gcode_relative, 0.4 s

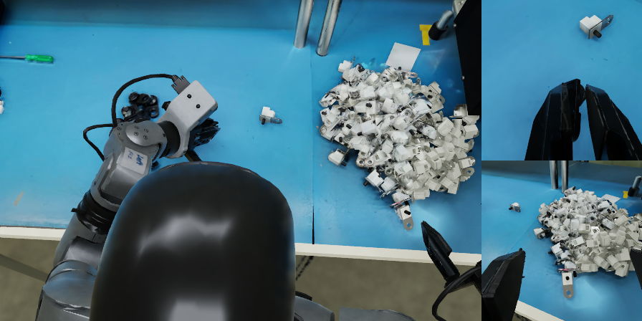R 170 -282 142, 89 35 -29, 37 -93 -1, 80. L 329 55 54, 56 -53 -64, -72 -69 -6, 13. Camera -7 -15 705, 39 3 -92, 7 -100 0

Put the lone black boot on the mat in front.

T1 G91 G1 X0.4 Y1.4 Z-0.7 A-0.1 B0.1 C0.4 S76.9
T2 G91 G1 X-21.3 Y-12.7 Z-35.0 A0.3 B0.3 C-1.6 S0.0
